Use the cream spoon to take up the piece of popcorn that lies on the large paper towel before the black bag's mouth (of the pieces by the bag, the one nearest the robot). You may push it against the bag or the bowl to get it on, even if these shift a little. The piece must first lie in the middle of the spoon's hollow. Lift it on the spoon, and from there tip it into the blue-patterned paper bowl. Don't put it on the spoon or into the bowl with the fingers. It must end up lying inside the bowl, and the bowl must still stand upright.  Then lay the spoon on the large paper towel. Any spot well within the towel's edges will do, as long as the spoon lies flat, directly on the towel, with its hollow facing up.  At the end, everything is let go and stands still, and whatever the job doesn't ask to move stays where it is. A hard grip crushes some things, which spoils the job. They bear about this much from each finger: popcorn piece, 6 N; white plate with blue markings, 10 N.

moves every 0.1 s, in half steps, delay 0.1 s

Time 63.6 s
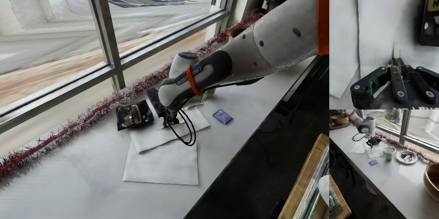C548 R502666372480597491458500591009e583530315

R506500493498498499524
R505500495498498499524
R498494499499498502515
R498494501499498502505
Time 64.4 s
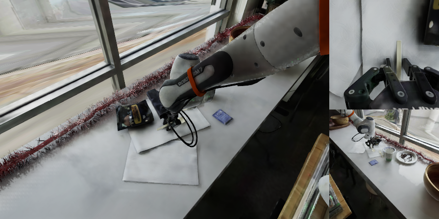C548 R503666371480598490457500590034e584530315

R497496503
R499498502
hold
hold
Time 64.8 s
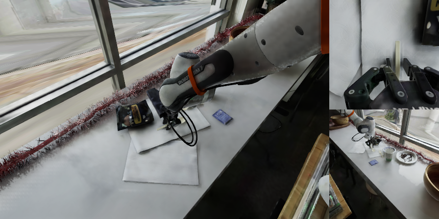C548 R503666371480597490457500591034e584530315

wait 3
R500480500
R502458501
R505428504
R512406508
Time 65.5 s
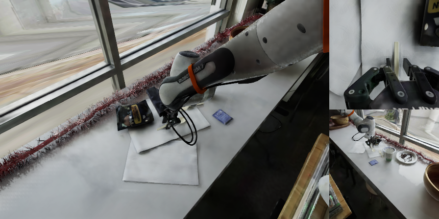C548 R501662371478597490458500591034e586527315

R523386513
R531376515
R529408508502504494500
R525446499502504492500
